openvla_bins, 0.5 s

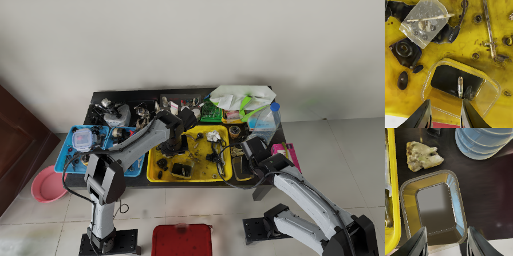R 234 143 865, 7 10 99, 100 4 -7, 36. L -70 102 896, -1 48 88, 98 -15 9, 27. Camera 925, -3 -55 -84

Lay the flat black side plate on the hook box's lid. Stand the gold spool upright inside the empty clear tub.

103 89 159 139 144 145 137 104 124 136 121 154 167 93
